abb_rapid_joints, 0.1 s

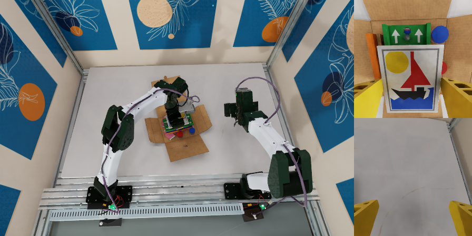R joints 8 74 46 -18 16 1, 358 -302 139, 69 -19 -70, -7 -98 19, 93. L joints -40 124 108 -66 7 36, 334 0 86, 1 -18 -98, -97 -24 3, 75. Camera -170 -9 956, 50 1 -86, -2 -100 -2
T_ROB_R: MoveAbsJ [8.2,74.2,46.5,-18.2,16.0,0.7], vmax, fine, tool0;
T_ROB_R: g_MoveTo 92.6;
T_ROB_L: MoveAbsJ [-39.9,124.0,107.5,-65.8,7.1,35.7], vmax, fine, tool0;
T_ROB_L: g_MoveTo 75.1;

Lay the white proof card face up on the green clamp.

T_ROB_R: g_MoveTo 93.0;
T_ROB_L: MoveAbsJ [-39.8,124.4,107.3,-64.6,6.0,35.5], vmax, fine, tool0;
T_ROB_L: g_MoveTo 64.3;
